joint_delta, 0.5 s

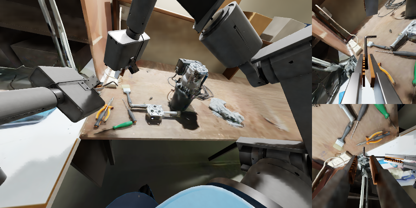R joints 57 94 -42 -71 -94 17, 566 -128 219, 30 17 -94, -54 84 -2, 20. L joints -37 80 -94 -51 48 -29, 558 -53 177, 65 -62 -43, -75 -44 -50, 5. Base. Head -33 48. Camera 218 -28 431, 53 -50 -68, -50 -84 22

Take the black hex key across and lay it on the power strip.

R565368335609394498499 L500500500500500500495 B500500501 E500500
